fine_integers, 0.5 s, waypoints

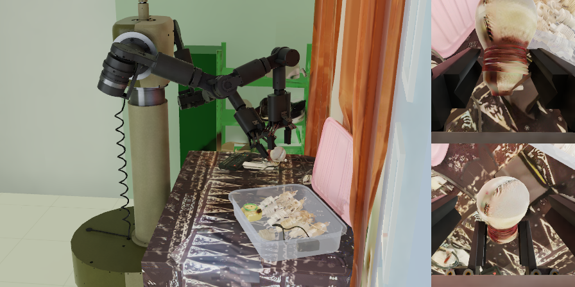R 573 -117 194, 4 -4 -100, -71 -71 0, 75. L 542 -85 155, 54 -54 -64, -70 -71 1, 45. Base. Camera 489 -1931 864, -8 94 -34, 100 8 0
57328,-11717,19426,28790,-11910,902,7548,54218,-8458,15479,23886,-9776,11110,4498,0,0,0

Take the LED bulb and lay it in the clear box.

56846,-11326,15804,28807,-11888,887,7760,54221,-8455,15479,23895,-9744,11083,3405,0,0,1
